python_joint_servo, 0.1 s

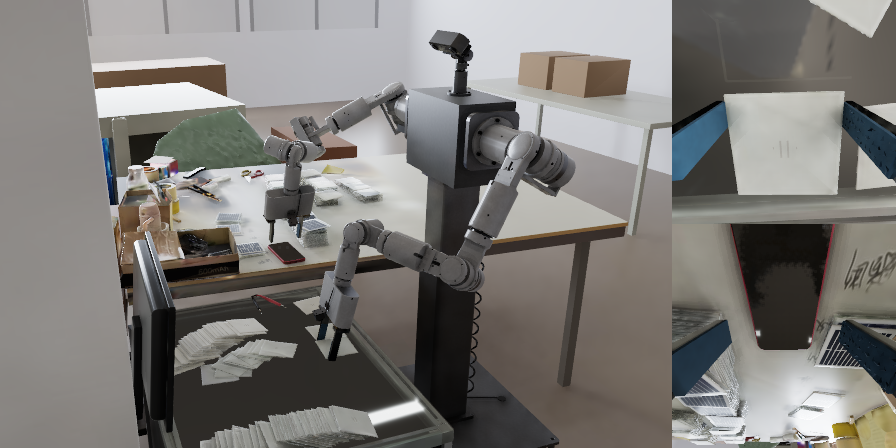R joints -29 79 33 -75 39 117 -51, 445 -306 132, 4 -31 -95, 99 11 0, 89. L joints -121 -83 151 -87 -19 89 -58, 491 246 28, 23 -1 -97, -3 -100 0, 89. Camera 985 1678 921, -32 -88 -34, -94 34 0
right.servo_j([-0.513, 1.374, 0.578, -1.301, 0.681, 2.037, -0.898])
right.gripper.move(0.089)
left.servo_j([-2.105, -1.453, 2.638, -1.513, -0.325, 1.560, -1.010])
left.gripper.move(0.089)

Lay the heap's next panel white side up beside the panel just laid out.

left.servo_j([-2.070, -1.408, 2.651, -1.600, -0.323, 1.591, -1.091])
left.gripper.move(0.086)
